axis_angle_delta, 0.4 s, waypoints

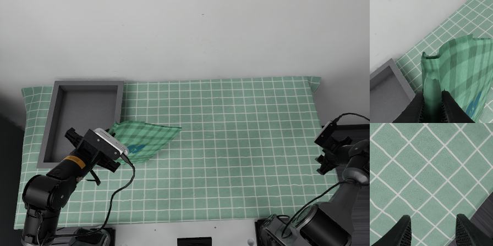R 229 -475 170, 25 -2 -97, 68 -70 19, 36. L 254 190 393, 73 -31 -62, -58 -76 -30, 12. Camera 13 3 1046, 38 -2 -93, -5 -100 0

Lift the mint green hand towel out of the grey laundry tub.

right position: 0.0 0.0 0.0; rotation: -0.17 0.17 -0.97 0.1; gripper: 3.5
left position: -1.9 -7.6 -2.4; rotation: 0.70 -0.04 -0.71 20.8; gripper: 0.0
